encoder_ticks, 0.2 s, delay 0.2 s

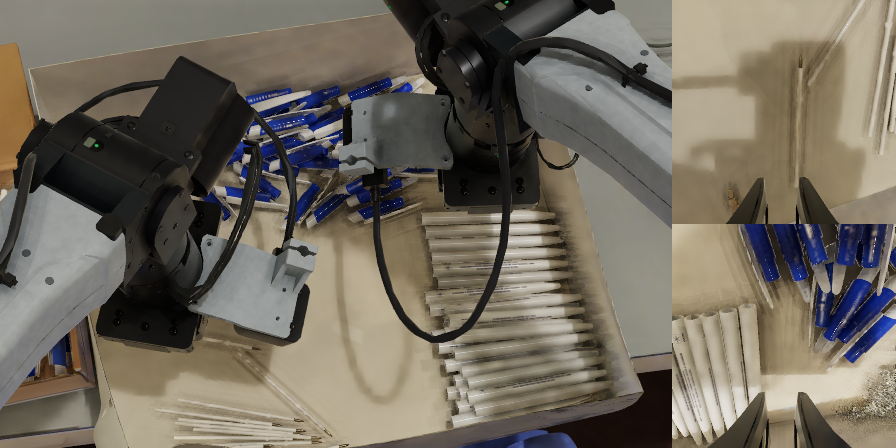R joints 21 121 94 -62 0 -59, 378 -187 52, 1 -1 -100, 98 -17 2, 16. L joints -40 129 107 -69 3 72, 325 47 52, -5 -4 -100, -93 37 4, 17. Camera 122 -28 856, 29 -6 -96, -20 -98 0
2288,3425,3120,1338,2053,1380,16,1592,3521,3270,1262,2087,2866,17

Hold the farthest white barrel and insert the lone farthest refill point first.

2286,3426,3117,1329,2050,1374,15,1594,3527,3269,1252,2092,2868,17
